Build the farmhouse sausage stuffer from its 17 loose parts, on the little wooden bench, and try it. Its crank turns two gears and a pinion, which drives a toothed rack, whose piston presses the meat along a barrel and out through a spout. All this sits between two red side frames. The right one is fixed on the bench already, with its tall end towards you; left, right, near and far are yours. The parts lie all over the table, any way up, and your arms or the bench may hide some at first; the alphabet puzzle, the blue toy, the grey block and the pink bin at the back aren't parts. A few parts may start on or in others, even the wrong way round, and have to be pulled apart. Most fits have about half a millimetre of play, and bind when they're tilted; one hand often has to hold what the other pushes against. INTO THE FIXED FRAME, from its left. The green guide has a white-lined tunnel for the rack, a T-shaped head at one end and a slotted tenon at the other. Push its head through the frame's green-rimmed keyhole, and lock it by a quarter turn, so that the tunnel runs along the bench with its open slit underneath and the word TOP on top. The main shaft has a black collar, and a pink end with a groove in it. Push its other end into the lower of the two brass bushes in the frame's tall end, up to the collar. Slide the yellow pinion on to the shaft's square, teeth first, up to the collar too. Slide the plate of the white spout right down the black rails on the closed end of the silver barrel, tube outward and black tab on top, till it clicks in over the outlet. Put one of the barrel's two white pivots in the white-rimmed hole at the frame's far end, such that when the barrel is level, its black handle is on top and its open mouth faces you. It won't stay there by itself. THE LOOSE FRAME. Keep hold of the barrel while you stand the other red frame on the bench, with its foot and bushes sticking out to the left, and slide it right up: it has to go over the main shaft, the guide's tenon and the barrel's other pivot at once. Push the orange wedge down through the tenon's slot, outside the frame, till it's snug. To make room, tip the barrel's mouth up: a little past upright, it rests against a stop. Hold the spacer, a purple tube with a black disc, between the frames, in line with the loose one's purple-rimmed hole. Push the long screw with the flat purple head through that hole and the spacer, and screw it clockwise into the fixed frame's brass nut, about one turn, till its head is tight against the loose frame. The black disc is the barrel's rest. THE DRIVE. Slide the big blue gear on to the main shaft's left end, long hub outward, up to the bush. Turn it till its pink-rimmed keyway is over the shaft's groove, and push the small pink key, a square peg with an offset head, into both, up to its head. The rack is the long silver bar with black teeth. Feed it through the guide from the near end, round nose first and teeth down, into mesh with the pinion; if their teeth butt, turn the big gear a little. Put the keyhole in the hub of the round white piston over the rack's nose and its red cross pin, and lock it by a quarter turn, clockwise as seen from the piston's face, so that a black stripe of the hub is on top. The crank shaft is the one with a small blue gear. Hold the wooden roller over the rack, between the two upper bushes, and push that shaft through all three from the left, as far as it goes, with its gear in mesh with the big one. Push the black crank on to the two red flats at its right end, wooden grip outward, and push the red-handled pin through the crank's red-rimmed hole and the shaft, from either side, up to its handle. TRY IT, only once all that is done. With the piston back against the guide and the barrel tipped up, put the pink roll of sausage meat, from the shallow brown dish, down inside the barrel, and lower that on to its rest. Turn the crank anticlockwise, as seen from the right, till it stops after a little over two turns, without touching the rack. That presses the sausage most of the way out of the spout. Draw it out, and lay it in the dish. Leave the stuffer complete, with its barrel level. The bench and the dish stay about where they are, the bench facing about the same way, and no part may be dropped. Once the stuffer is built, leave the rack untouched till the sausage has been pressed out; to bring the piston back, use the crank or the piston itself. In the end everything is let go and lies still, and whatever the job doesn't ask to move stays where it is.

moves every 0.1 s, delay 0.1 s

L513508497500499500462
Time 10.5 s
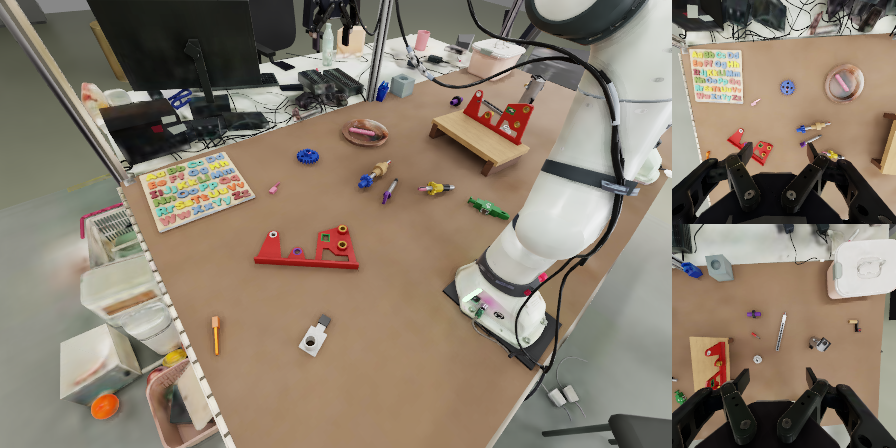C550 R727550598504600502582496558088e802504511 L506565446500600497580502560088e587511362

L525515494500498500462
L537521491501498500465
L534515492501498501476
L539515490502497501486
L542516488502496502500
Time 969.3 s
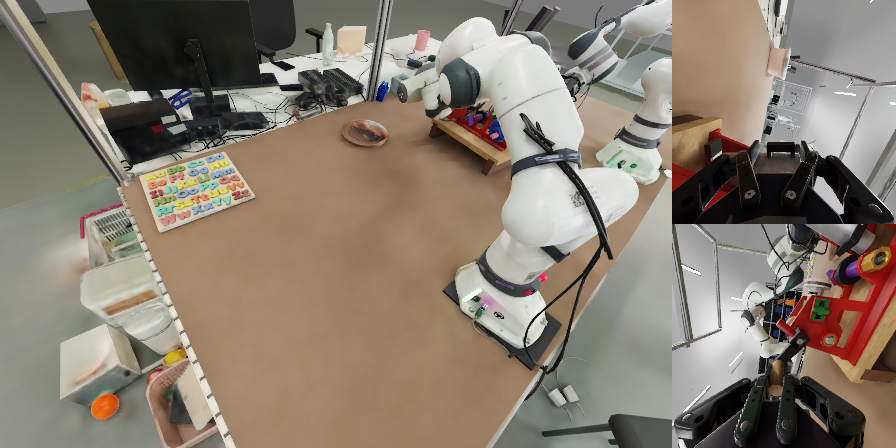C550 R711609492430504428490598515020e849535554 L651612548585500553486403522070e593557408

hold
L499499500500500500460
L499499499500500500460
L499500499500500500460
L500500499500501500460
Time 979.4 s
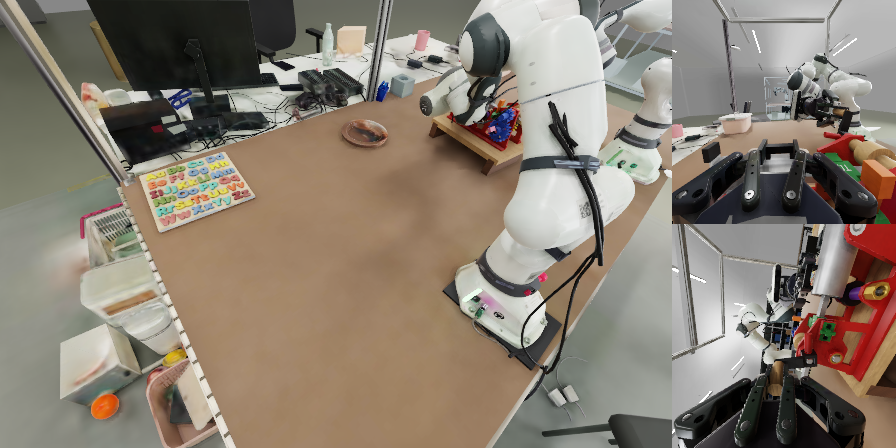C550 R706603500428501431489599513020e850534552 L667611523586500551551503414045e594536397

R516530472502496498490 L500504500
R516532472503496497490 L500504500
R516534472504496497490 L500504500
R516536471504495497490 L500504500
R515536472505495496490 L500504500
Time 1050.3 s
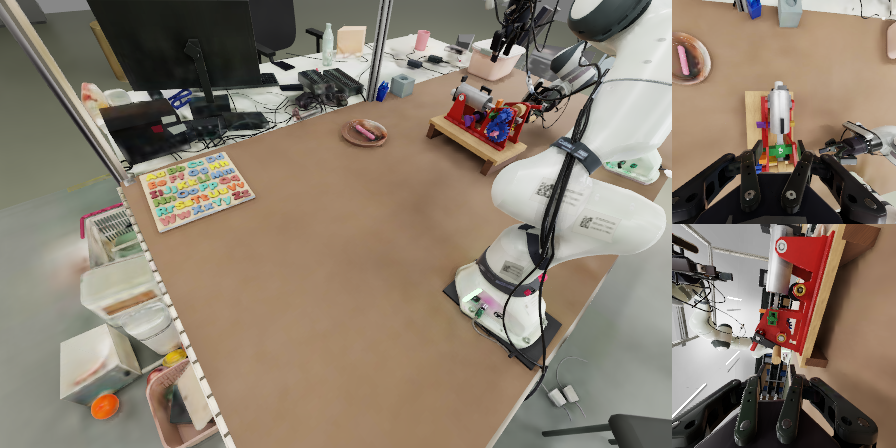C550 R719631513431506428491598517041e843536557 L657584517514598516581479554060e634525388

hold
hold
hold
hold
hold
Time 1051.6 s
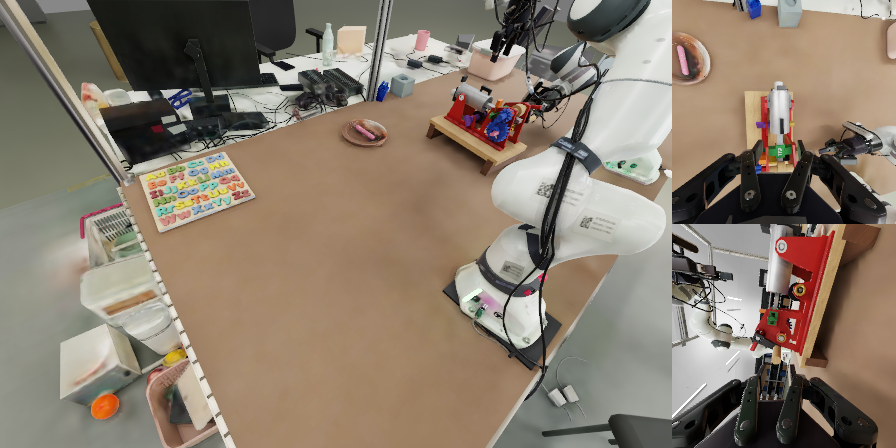C550 R719631513431506428491598517041e843536557 L657584517514598516581479554060e634525388

done
